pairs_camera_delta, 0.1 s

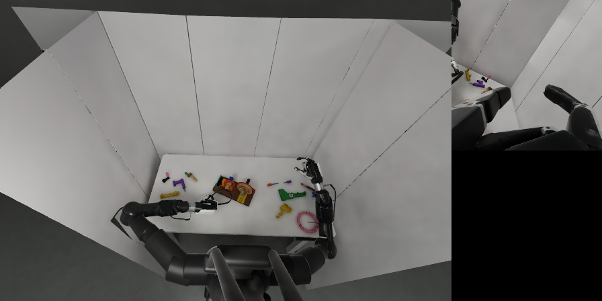R 390 73 1027, -96 -27 6, 27 -96 9, 36, tips -9 121 178, -7 179 178, -9 119 109, -35 125 113, -59 129 105. L -88 280 1160, 31 -64 71, 72 64 27, 2, tips 5 139 175, 6 162 174, 12 121 112, 39 124 115, 64 129 106. Camera 1200, 1 -64 -77

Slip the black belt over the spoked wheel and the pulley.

R: position x=+0 y=+0 z=+0 rotation rx=-0.1 ry=+0.0 rz=+0.0 grip=+4 thumb thumb_x=+0 thumb_y=+0 thumb_z=+0 index index_x=+0 index_y=+0 index_z=+0 middle middle_x=+0 middle_y=+0 middle_z=+0 ring ring_x=+0 ring_y=+0 ring_z=+0 | L: position x=+56 y=-9 z=+11 rotation rx=+10.9 ry=+2.7 rz=+11.1 grip=-1 thumb thumb_x=+0 thumb_y=+0 thumb_z=+0 index index_x=+0 index_y=+0 index_z=+0
